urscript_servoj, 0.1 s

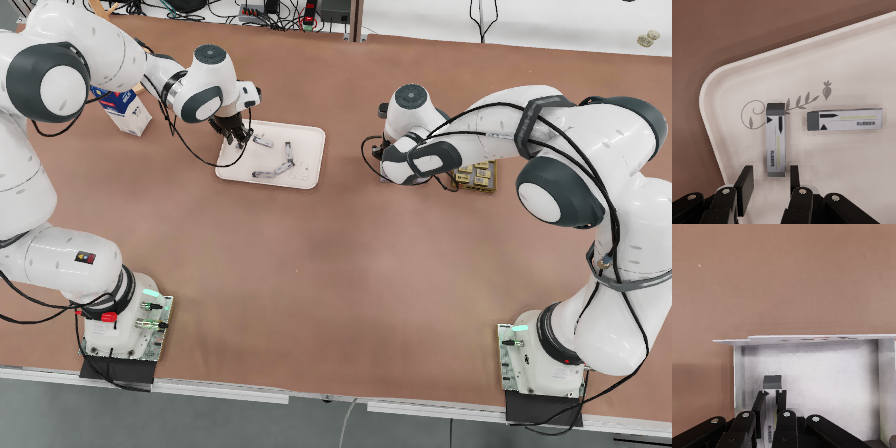R joints 56 29 -15 -120 -1 154 43, 473 -136 34, 17 -6 -98, 4 -100 6, 14. L joints -6 23 -15 -131 19 152 -18, 496 337 34, 1 3 -100, -30 -95 -3, 34. Camera -210 -8 1085, 41 2 -91, 9 -100 2
servoj([0.9729, 0.5131, -0.2603, -2.0883, -0.0149, 2.6937, 0.7521]) # right
rq_move(214) # right
servoj([-0.0982, 0.3971, -0.2632, -2.2852, 0.3336, 2.6526, -0.3135]) # left
rq_move(156) # left

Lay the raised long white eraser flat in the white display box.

servoj([0.9639, 0.5546, -0.2494, -2.0766, -0.0022, 2.7426, 0.7516]) # right
rq_move(254) # right
servoj([-0.1046, 0.4487, -0.2551, -2.2506, 0.3412, 2.6693, -0.3167]) # left
rq_move(157) # left
